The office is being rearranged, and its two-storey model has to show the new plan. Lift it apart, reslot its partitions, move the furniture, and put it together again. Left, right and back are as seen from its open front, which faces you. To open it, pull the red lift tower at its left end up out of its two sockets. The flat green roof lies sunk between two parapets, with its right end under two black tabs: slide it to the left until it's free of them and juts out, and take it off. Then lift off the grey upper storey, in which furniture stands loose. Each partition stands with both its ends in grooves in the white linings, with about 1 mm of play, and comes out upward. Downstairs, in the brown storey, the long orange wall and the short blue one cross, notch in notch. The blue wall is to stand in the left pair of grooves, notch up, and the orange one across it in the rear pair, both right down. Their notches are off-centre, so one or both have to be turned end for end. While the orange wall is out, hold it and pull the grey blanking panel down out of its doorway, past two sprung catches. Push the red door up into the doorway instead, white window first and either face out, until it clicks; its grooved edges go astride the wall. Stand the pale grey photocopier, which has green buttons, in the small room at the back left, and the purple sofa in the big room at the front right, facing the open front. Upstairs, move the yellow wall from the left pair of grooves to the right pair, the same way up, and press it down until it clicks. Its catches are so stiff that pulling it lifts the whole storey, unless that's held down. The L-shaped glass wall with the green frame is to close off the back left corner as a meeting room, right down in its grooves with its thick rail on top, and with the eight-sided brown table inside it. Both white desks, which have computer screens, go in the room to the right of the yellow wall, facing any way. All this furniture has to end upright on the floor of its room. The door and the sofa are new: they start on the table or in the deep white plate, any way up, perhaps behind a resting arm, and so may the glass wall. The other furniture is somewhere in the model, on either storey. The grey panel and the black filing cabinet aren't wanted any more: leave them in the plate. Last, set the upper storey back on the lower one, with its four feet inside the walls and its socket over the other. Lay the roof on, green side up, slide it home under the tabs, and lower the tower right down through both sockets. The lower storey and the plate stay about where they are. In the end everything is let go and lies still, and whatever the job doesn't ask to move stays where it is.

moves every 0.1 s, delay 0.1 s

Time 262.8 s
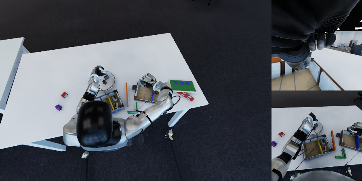C560 R508688371473594521570534437023e530640316 L440680395561563547446491583033e420669317

R504495501
R502497501
R502498501
R502498502
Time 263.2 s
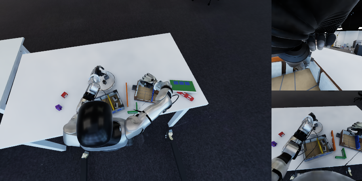C560 R509687371473594522570535437023e529641317 L440681395561563547446491583033e420669317

R501498502
hold
hold
hold
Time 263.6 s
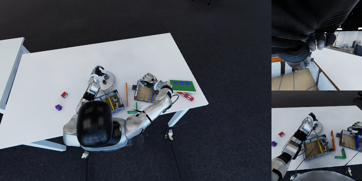C560 R509687371473594523569535437023e528641317 L440681395561563547446491583033e420669317

R500506501498499500490
R500511501497499499490
R501512502497499498490
R502510502
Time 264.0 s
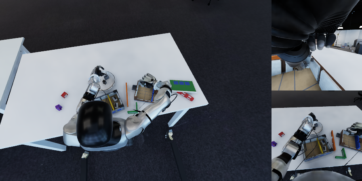C560 R509690372474594520570533437023e527643319 L440681395561563547446491583033e420669317

R502510500
R503509499
R502509499
R502510500
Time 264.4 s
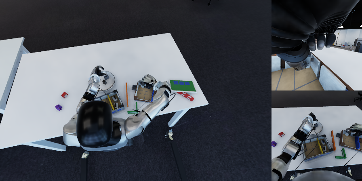C560 R509692372473594519571533437023e526645320 L440681395561563547446491583033e420669317

R502508500
R503504500
R503502500
R503502500
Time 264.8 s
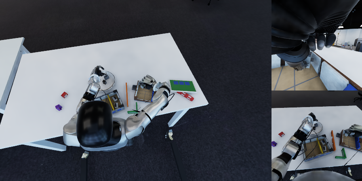C560 R509694372473594519571533437023e526646320 L440681395561563547446491583033e420669317

R502502500
R502502499
R501502499
hold
